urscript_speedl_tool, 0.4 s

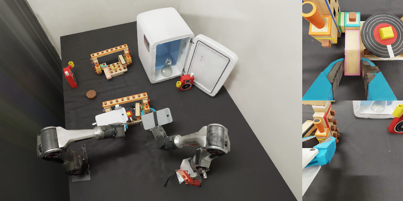R -9 959 491, -23 49 84, 96 -2 28, 30. L -165 988 401, -13 87 48, 96 0 27, 33. Camera 1030, 1 86 51, 100 -1 0

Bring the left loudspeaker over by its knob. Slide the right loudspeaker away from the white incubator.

speedl(in_tool([0.000, 0.000, -0.002, -0.01, 0.00, 0.00]), a=5) # right
rq_move(177) # right
speedl(in_tool([0.002, 0.000, 0.000, -0.01, -0.02, -0.01]), a=5) # left
rq_move(148) # left
